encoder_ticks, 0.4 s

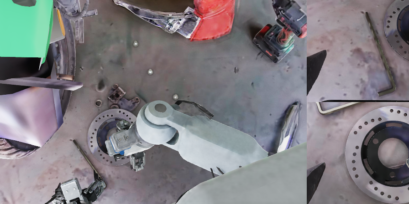R joints -61 84 -16 89 -54 -37 -65, 255 109 72, 1 35 -94, 100 3 2, 101. L joints 107 -50 -8 -108 -39 4 -28, 228 256 94, 65 -1 -76, 0 -100 2, 100. Camera 117 67 1201, 21 -8 -97, -35 -94 0
1352,3004,1869,3055,1434,1626,1312,101,3262,1481,1957,818,1602,2093,1731,100

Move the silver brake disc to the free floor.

1352,3004,1869,3055,1434,1626,1312,101,3302,1537,1943,834,1619,2028,1789,101
